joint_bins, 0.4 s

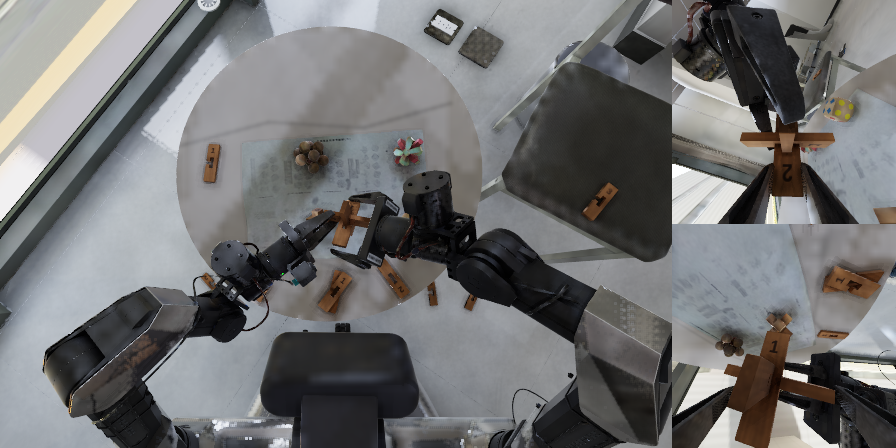R joints 43 98 -91 19 10 145, 385 -7 600, 23 74 -63, -94 33 3, 93. L joints -38 103 -40 -76 -14 89, 399 23 576, 63 -77 -9, -34 -17 -93, 25. Camera 302 0 1161, 15 2 -99, 0 -100 -2

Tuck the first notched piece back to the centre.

123 131 121 132 133 126 254 128 128 128 128 128 128 0
